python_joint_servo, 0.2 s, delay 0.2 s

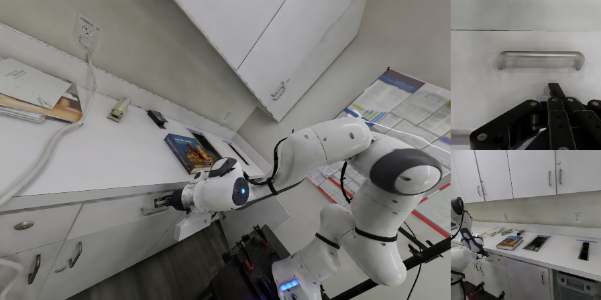R joints 51 35 -16 -120 -87 168 124, 499 365 -83, 55 -1 -84, 1 100 0, 0. Camera 241 692 356, 46 -84 -29, -59 -53 60
arm.servo_j([0.895, 0.615, -0.272, -2.086, -1.520, 2.924, 2.171])
arm.gripper.move(0.000)

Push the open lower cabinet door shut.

arm.servo_j([0.697, 0.275, -0.199, -2.439, -1.130, 2.959, 1.629])
